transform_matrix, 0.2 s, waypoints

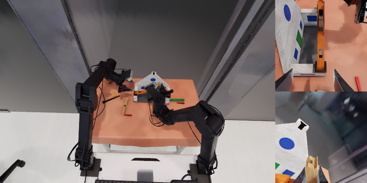R 417 -87 192, 98 -15 -11, -4 -74 67, 14. L 444 94 145, -5 -79 -61, -100 6 1, 59. Camera -172 36 991, 57 2 -82, 3 -100 0
right matrix: 0.176 -0.037 0.984 0.417 0.653 -0.743 -0.145 -0.087 0.736 0.668 -0.107 0.192; gripper: 0.014
left matrix: -0.026 -0.998 -0.054 0.444 -0.611 0.058 -0.789 0.094 0.791 0.013 -0.612 0.145; gripper: 0.059

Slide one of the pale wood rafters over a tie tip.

right matrix: 0.166 -0.026 0.986 0.417 0.656 -0.744 -0.130 -0.082 0.737 0.668 -0.106 0.191; gripper: 0.000
left matrix: -0.026 -0.998 -0.053 0.444 -0.611 0.058 -0.789 0.094 0.791 0.012 -0.612 0.146; gripper: 0.060
